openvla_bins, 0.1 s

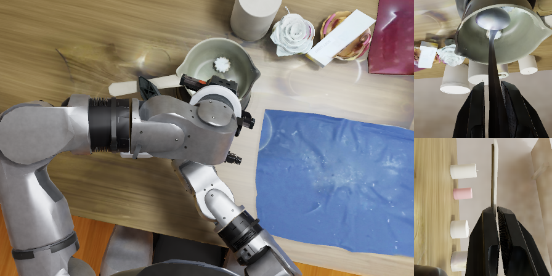R -102 -87 762, -51 -86 5, 14 -13 -98, 3. L 21 -76 691, 13 -43 89, -95 -32 -2, 13. Camera 870, 5 -13 -99

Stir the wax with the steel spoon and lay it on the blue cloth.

128 128 128 128 128 128 0 123 126 128 128 128 127 0
